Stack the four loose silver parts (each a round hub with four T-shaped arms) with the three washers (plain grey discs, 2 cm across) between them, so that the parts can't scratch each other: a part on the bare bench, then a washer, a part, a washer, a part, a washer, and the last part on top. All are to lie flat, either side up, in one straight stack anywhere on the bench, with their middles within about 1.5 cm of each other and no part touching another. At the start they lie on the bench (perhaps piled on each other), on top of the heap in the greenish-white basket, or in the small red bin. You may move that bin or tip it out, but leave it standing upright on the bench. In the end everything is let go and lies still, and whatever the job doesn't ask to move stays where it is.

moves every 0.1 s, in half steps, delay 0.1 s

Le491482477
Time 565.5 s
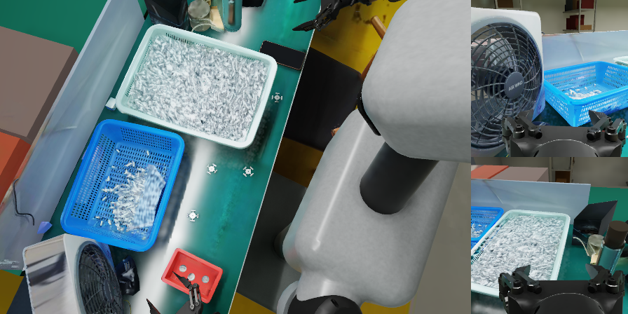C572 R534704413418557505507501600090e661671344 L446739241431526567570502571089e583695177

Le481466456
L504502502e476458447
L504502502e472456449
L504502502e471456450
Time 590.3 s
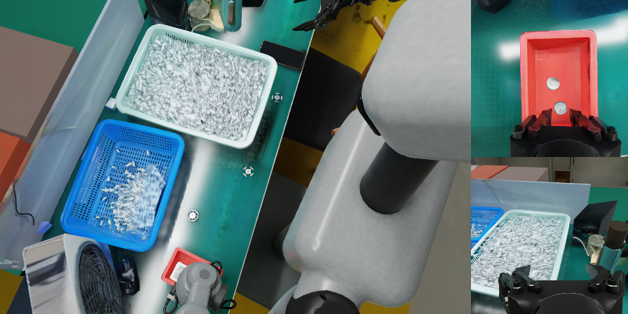C572 R534704413418557505507501600090e661671344 L474775243494600505545499589030e467648170

L497504499500498500479
L500500500499500498486
L499500498499500498490
L499494498500500500490
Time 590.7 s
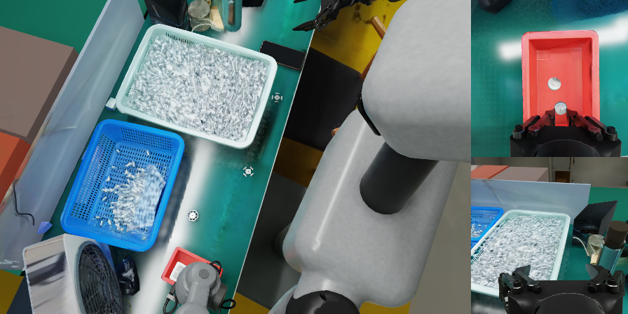C572 R534704413418557505507501600090e661671344 L474775243494600504545499589019e467648169

L499490498500500500490
L500480500
L501474502
L501482502
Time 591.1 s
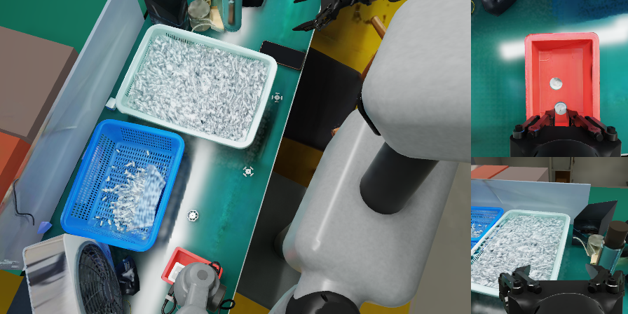C572 R534704413418557505507501600090e661671344 L473772242494600504545499589019e469648168

L501494502
hold
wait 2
L499480503
L500460504
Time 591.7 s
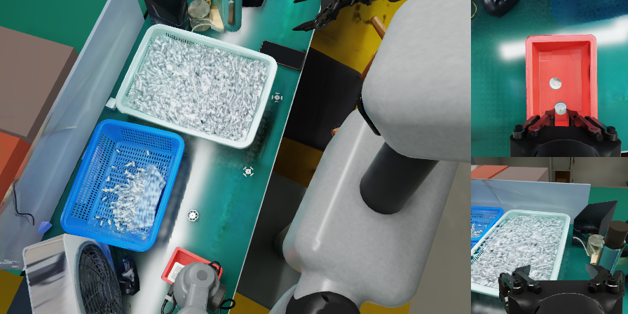C572 R534704413418557505507501600090e661671344 L474770242495600504545499589019e470647167

L491442528501506502490
L486430550501510502490
L472450586502514503490
L467476613502516503490
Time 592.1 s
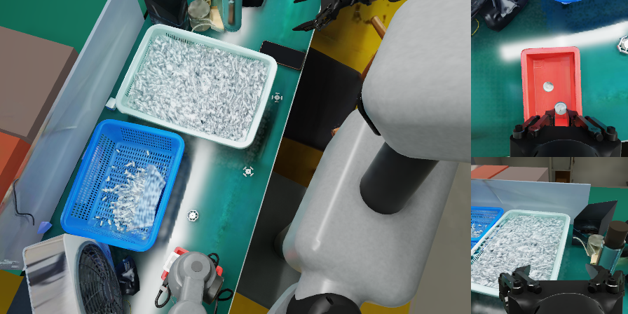C572 R534704413418557505507501600090e661671344 L472759252495600504550499587019e465644174

L466516615501516502490
L468544612501514502490
L475546599500508500490
L476534593500506500490
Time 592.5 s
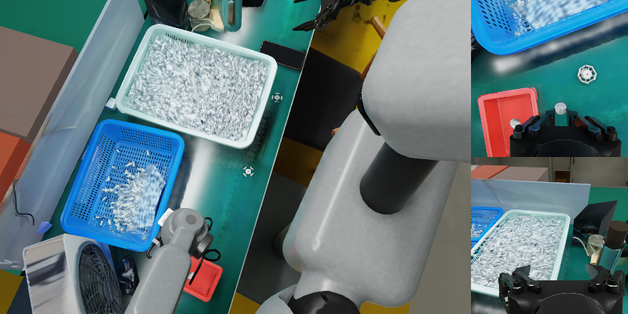C572 R534704413418557505507501600090e661671344 L466764275495600505559499581019e448640200

L477526576500504500490
L481522562500504500490
L489522537e490534527
L493524520e495538508
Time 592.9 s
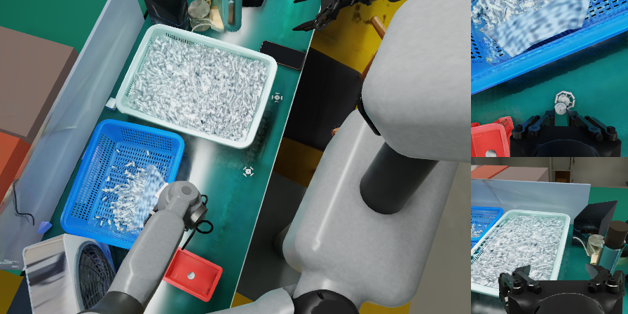C572 R534704413418557505507501600090e661671344 L463769288495600505561499579019e443644215

L497520506
L498512504
L499506503
L499506503
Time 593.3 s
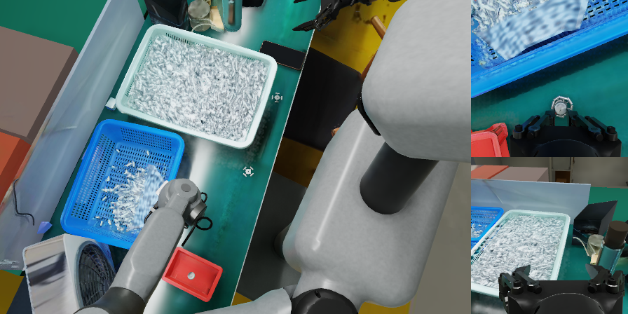C572 R534704413418557505507501600090e661671344 L463772288495600505561499579019e443649215

L499504503e501516490
Le501514490
hold
hold
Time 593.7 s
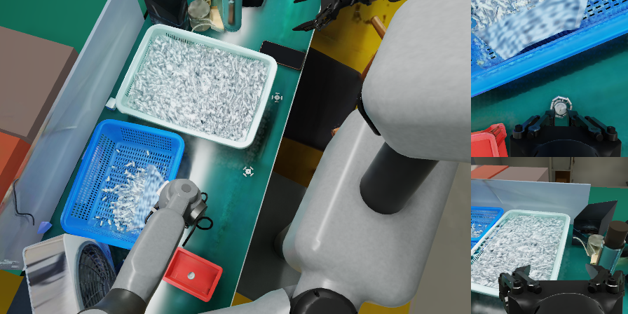C572 R534704413418557505507501600090e661671344 L463773288495600505561499579019e443650215

hold
L498500501500500500514
L498500501500500500513
L498500501500500500510
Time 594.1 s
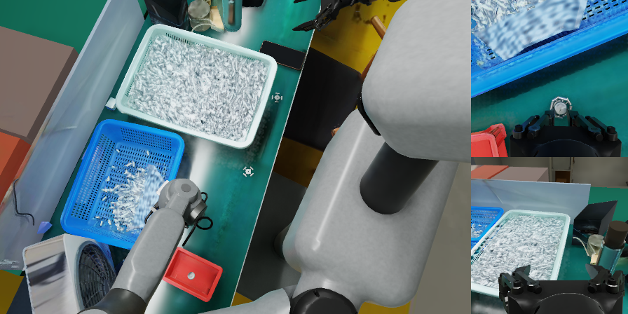C572 R534704413418557505507501600090e661671344 L463772288495600505561499579029e443650215

hold
hold
hold
hold
L505482504500500500515
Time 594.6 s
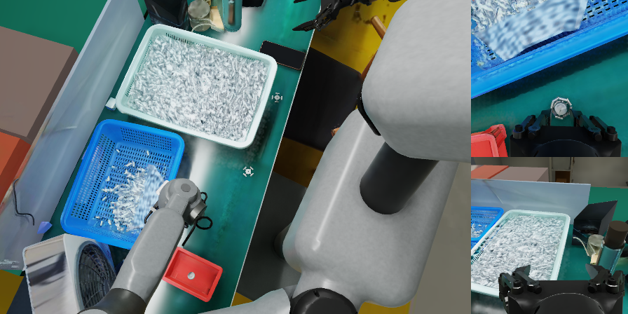C572 R534704413418557505507501600090e661671344 L463772288495600505561499579031e443650215

L511466507500502500515
L538466533505504504510
L563476551507506508500e493520544
L593488568510510508500e492540572
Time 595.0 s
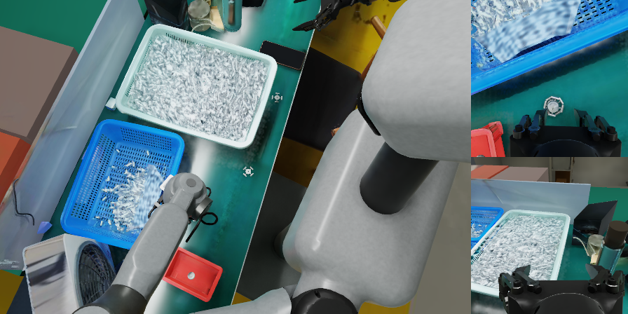C572 R534704413418557505507501600090e661671344 L469767294491599507562500578045e442650221

L604496578511510510500
L610498581512512512500
L605498580513514513500
L596500569511512510500
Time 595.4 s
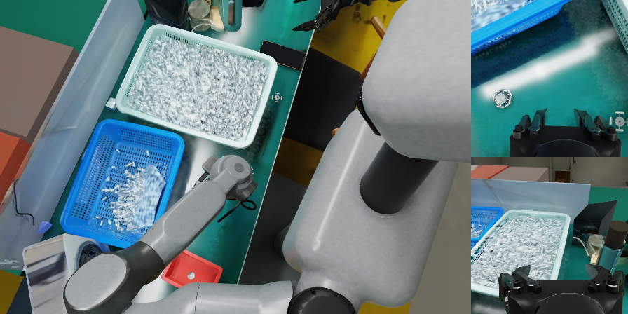C572 R534704413418557505507501600090e661671344 L489766311482597517568500574045e443658242

L585500561509510507500
L564504550508506505500
L550508542505504504500e528508579
L530516524e521500555
